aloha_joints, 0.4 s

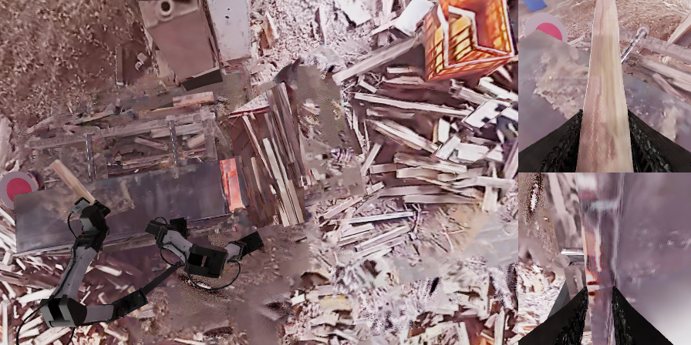R joints 46 100 59 -48 5 -28, 216 -105 236, 7 -4 -100, 96 -28 8, 28. L joints -24 109 73 -12 -36 -27, 479 205 327, 72 31 -62, 32 -94 -10, 46. Camera 160 -487 1497, 11 -5 -99, -44 -90 0
[-0.419, 1.911, 1.274, -0.216, -0.625, -0.466, 0.49, 0.809, 1.748, 1.037, -0.831, 0.080, -0.495, 0.30]

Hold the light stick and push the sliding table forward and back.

[-0.427, 1.900, 1.284, -0.174, -0.564, -0.481, 0.00, 0.821, 1.743, 1.039, -0.866, 0.002, -0.482, 0.00]
